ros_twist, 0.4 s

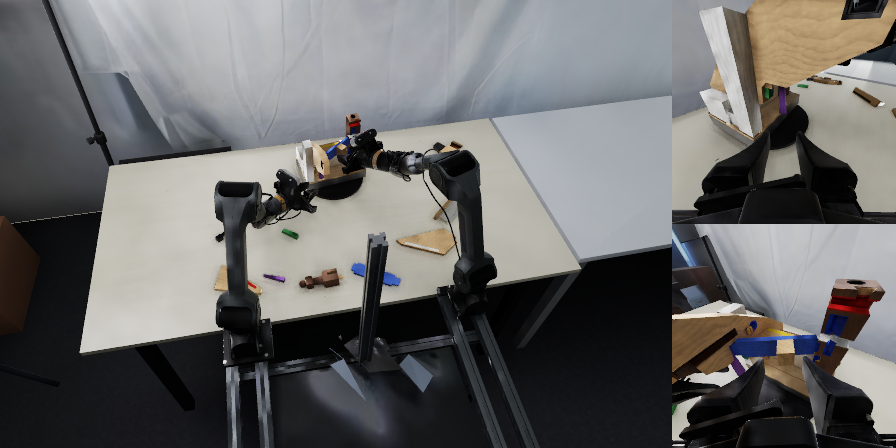R 491 -67 155, 74 55 -39, 59 -80 -1, 48. L 436 59 81, 58 -76 -29, -79 -61 1, 31. Camera -560 166 1146, 62 -12 -78, -18 -98 0

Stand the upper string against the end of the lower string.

right_twist: {linear: {x: -0.019, y: -0.014, z: 0.008}, angular: {x: 0.00, y: 0.00, z: 0.00}}
right_gripper: {position: 0.049}
left_twist: {linear: {x: 0.000, y: 0.000, z: 0.000}, angular: {x: 0.00, y: 0.00, z: 0.00}}
left_gripper: {position: 0.031}
